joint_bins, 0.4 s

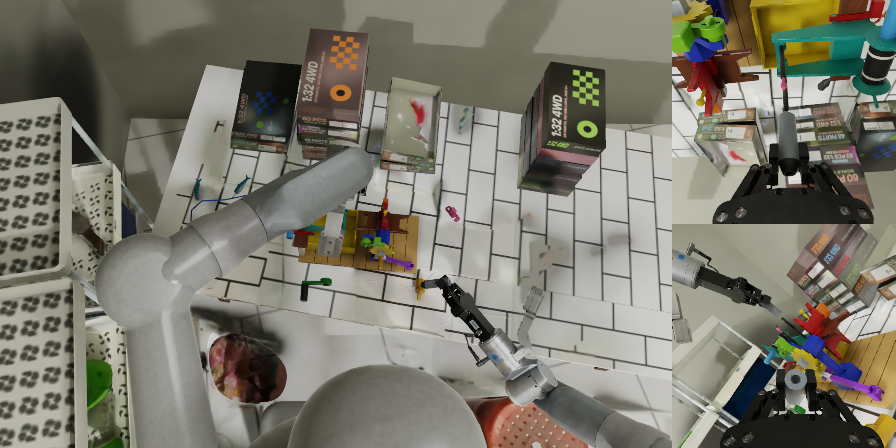R joints 11 71 -68 -104 111 -33 41, 387 -179 148, 75 64 14, 50 -41 -76, 17. L joints -109 10 113 -67 13 -42 -57, 561 28 226, 34 -5 -94, 19 98 2, 17. Camera 68 54 1236, 38 -1 -93, 2 -100 2

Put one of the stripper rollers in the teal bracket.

128 128 128 128 128 128 128 13 129 131 129 122 132 133 131 13
